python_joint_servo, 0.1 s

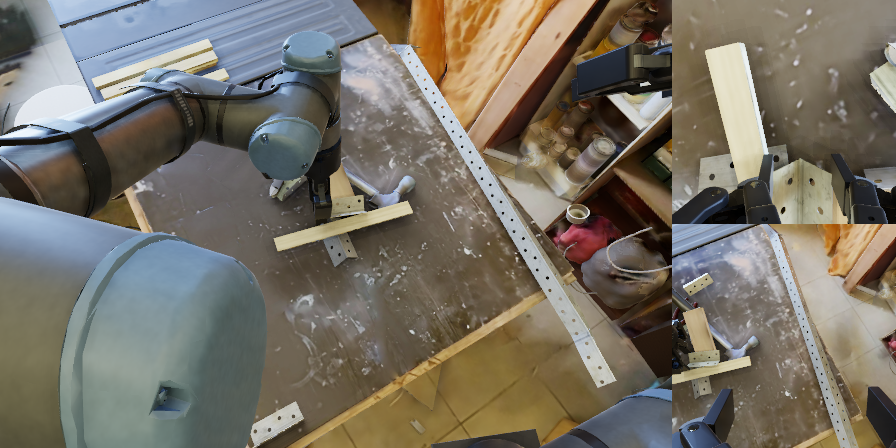R joints -73 -53 -112 -77 82 15, 369 -347 439, 49 -1 -87, -2 -100 -1, 87. L joints -111 -120 -97 -64 84 -113, 478 -76 37, -21 -3 -98, 98 2 -21, 41. Camera 91 -13 779, 43 -11 -90, -13 -99 6
right.servo_j([-1.280, -0.929, -1.950, -1.340, 1.429, 0.266])
right.gripper.move(0.087)
left.servo_j([-1.944, -2.086, -1.700, -1.115, 1.473, -1.969])
left.gripper.move(0.041)

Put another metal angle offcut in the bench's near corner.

right.gripper.move(0.088)
left.servo_j([-1.944, -2.086, -1.697, -1.120, 1.473, -1.969])
left.gripper.move(0.000)
